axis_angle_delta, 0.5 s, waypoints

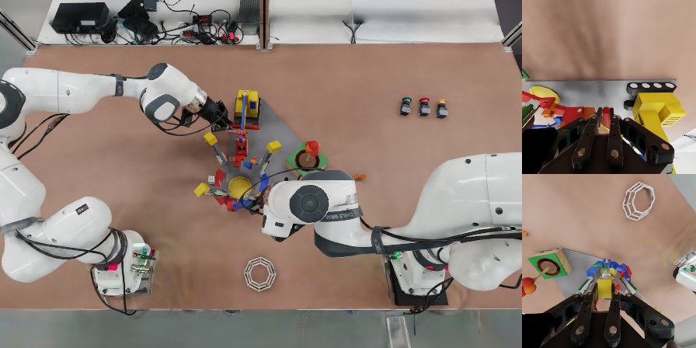R 137 21 256, 29 25 -93, -57 82 4, 26. L 469 148 115, -3 -52 -86, 100 -7 0, 16. Camera -83 20 1058, 34 0 -94, 0 -100 0

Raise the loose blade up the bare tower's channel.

right position: -3.1 0.8 -0.9; rotation: -0.01 0.03 -1.00 20.6; gripper: 0.0
left position: -0.1 0.3 -0.8; rotation: 0.93 0.37 0.00 1.6; gripper: 0.0
